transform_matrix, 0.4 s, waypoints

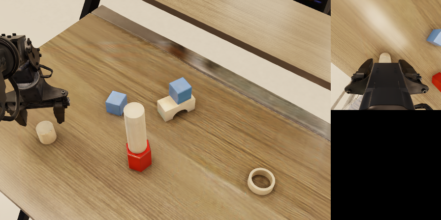R 232 236 63, 7 8 -99, 70 -71 0, 49. Camera 33 -175 585, 49 39 -78, 62 -79 0
matrix: 0.711 0.699 0.074 0.232 0.695 -0.715 0.077 0.236 0.107 -0.004 -0.994 0.063; gripper: 0.049

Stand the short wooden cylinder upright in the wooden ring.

matrix: 0.697 0.713 0.076 0.231 0.710 -0.701 0.073 0.238 0.105 0.003 -0.994 0.032; gripper: 0.051
